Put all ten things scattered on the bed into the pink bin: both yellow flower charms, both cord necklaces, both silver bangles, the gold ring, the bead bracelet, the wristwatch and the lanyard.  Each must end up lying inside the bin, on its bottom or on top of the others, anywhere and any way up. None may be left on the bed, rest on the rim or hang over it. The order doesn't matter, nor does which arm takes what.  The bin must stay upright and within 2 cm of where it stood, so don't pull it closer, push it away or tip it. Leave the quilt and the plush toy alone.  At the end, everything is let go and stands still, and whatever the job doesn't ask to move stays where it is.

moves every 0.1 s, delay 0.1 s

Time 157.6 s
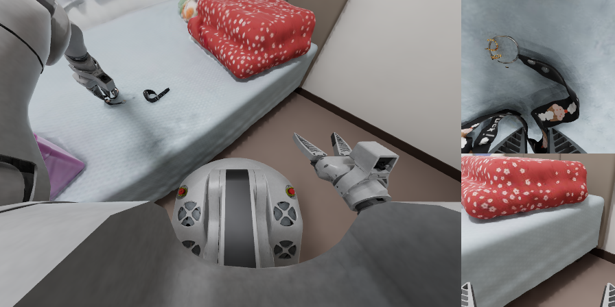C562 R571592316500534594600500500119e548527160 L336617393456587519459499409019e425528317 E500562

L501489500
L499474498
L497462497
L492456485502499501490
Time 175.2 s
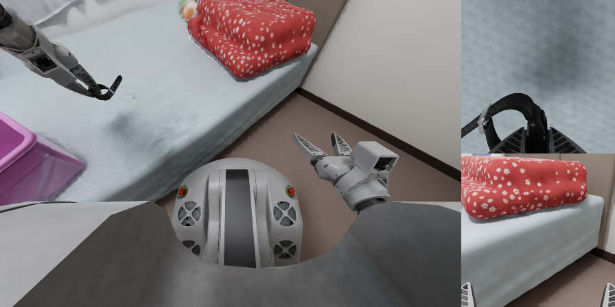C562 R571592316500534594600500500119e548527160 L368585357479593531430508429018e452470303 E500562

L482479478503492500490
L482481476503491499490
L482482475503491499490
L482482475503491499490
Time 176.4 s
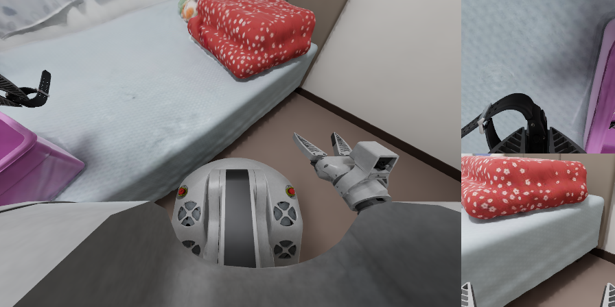C562 R571592316500534594600500500119e548527160 L346566325472591530460518410018e442458290 E500562

L480490473502491498490
L479492473503491498490
L479494473503491498490e483502498
L479497473503491498490e482504500
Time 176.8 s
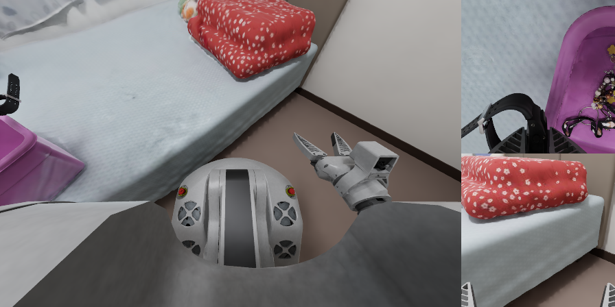C562 R571592316500534594600500500119e548527160 L338563314471591529473521406018e436456287 E500562

L479501474502491498490
L479503474502491498490
L479505473501491498490
L479509473501491497490
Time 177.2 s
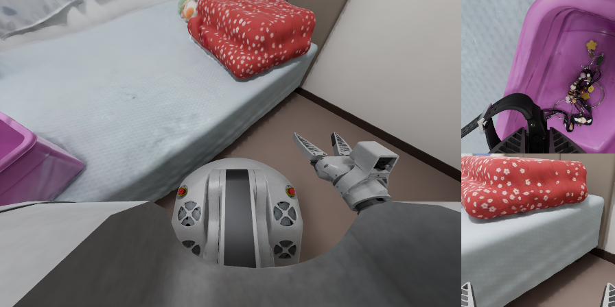C562 R571592316500534594600500500119e548527160 L330564303470591527486524404018e428458286 E500562

L479512473500491496490
L481517475499491496490e471517503
L482521478498492496490e471521505
L485527481497494495490
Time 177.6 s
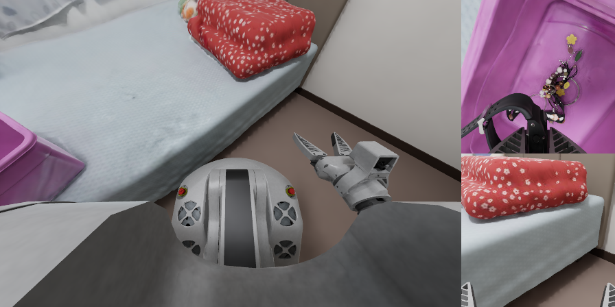C562 R571592316500534594600500500119e548527160 L322569292472593523499524403018e418462285 E500562

L486530483496495494490
L489532487495496494490
L491534490494498495490
L494536493493499495490
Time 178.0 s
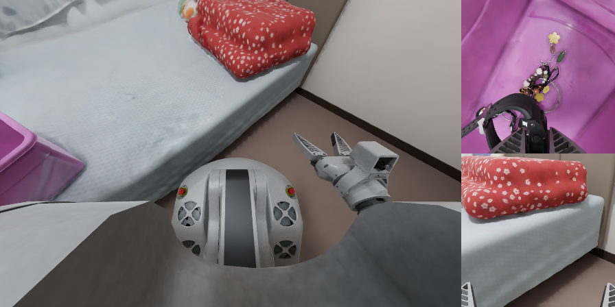C562 R571592316500534594600500500119e548527160 L318581287478596516507518402018e407472286 E500562

L495536495493500495490e479535508
L497536497493501495490
L498534496493501496490
L498522496496500498490
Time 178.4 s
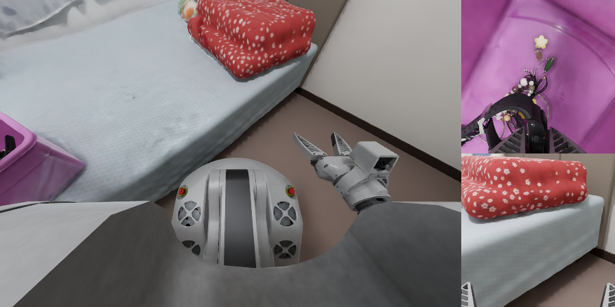C562 R571592316500534594600500500119e548527160 L317595286485599508507509401018e400484289 E500562

L498517497497500498490
L499517500497501498490
L499517500497501498490
L499514499e495505496
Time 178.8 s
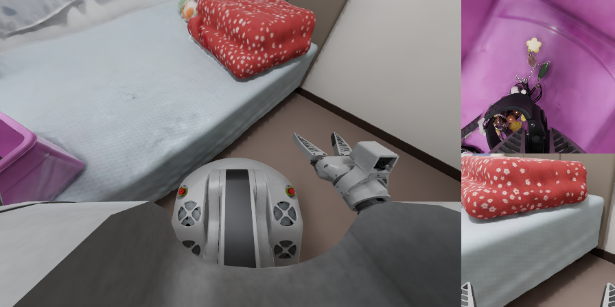C562 R571592316500534594600500500119e548527160 L317603286488599503507504400018e396491290 E500562

L499509499498500500490e497500495
L497506500
L497506501499500500490
L498505500
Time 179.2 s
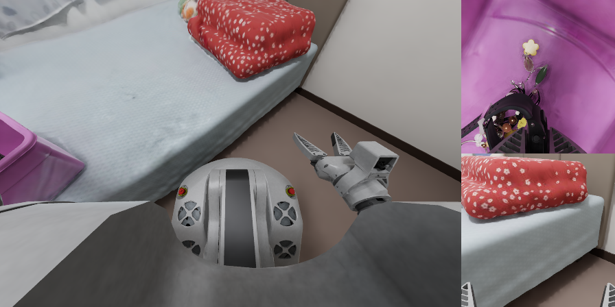C562 R571592316500534594600500500119e548527160 L317607286489599501506501400018e395493290 E500562

L498505500
L499505500
L498505500499500500490e496499495
L498502501e496498494
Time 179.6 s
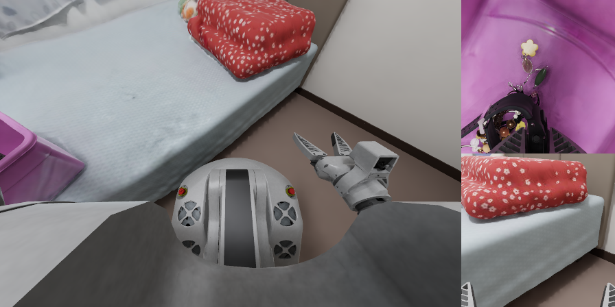C562 R571592316500534594600500500119e548527160 L317610286490599499506500400018e395494289 E500562

L496500502500500500522
L496500502501500501522
L498500501501500501516
L498499500
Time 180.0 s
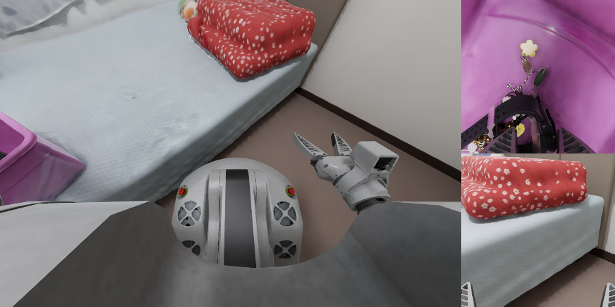C562 R571592316500534594600500500119e548527160 L317611286490600499506500400037e394494288 E500562

L497498501
L497498501
L497498501
L498499501
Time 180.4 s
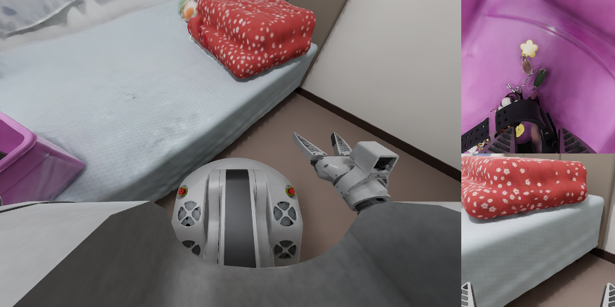C562 R571592316500534594600500500119e548527160 L317611286490600499506500400038e394494288 E500562

hold
hold
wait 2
L495487503499503501500
L491473507499507503500
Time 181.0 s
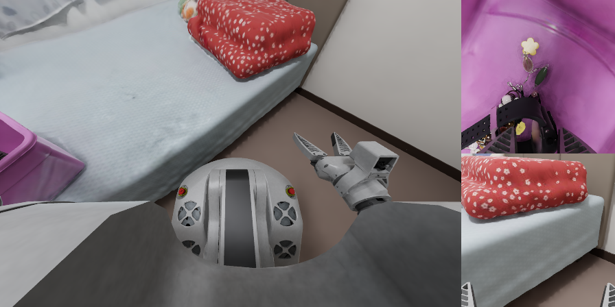C562 R571592316500534594600500500119e548527160 L316610286489599499506500400038e395492288 E500562

L493460509501511506500
L497452510503514509500
L501449510504514510500
L503447510504514510500
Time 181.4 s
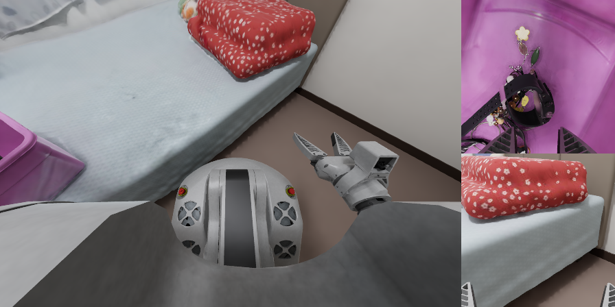C562 R571592316500534594600500500119e548527160 L314594287480598502489500401038e402481289 E500562

L504447509504515510540e540458497
L505447508504515510540e540463494
L506449506503515510540
L506449505503515510540
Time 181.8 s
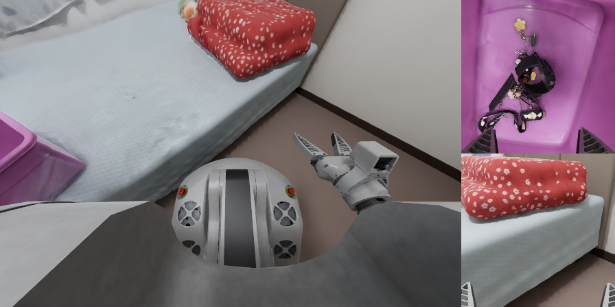C562 R571592316500534594600500500119e548527160 L316574288469594511468501405080e416465286 E500562

L504458505503511508534
L503468505503508506517
L502483503502505503505e512494498
L500494502e505500503
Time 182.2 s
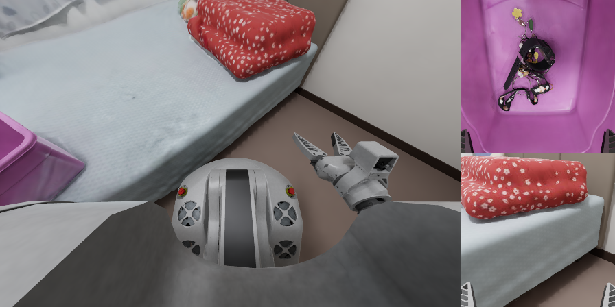C562 R571592316500534594600500500119e548527160 L318560289462590519455500411119e426455280 E500562

hold
hold
hold
hold
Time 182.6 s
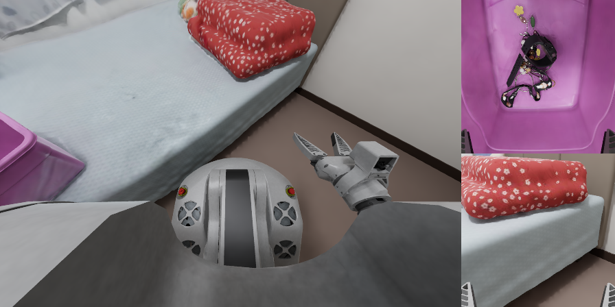C562 R571592316500534594600500500119e548527160 L318559290462590520454500411119e427455281 E500562

hold
hold
hold
hold
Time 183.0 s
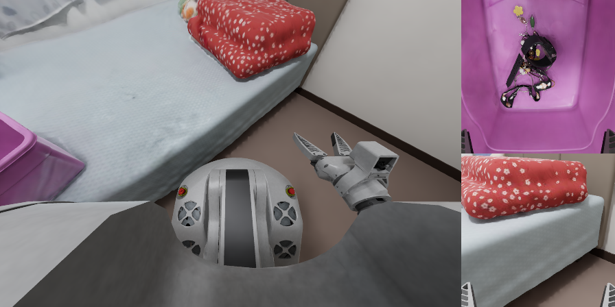C562 R571592316500534594600500500119e548527160 L318559290462590520454500411119e427455281 E500562

hold
hold
hold
hold
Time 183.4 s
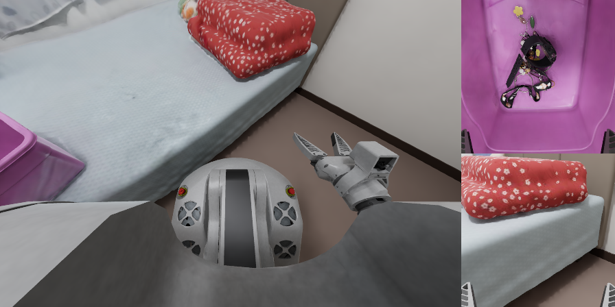C562 R571592316500534594600500500119e548527160 L318559290462590520454500411119e427455281 E500562

hold
hold
hold
hold
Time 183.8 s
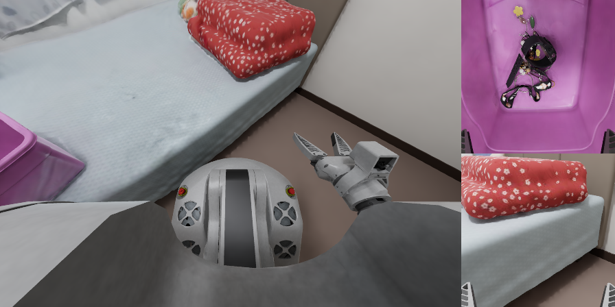C562 R571592316500534594600500500119e548527160 L318559290462590520454500411119e427455281 E500562

done
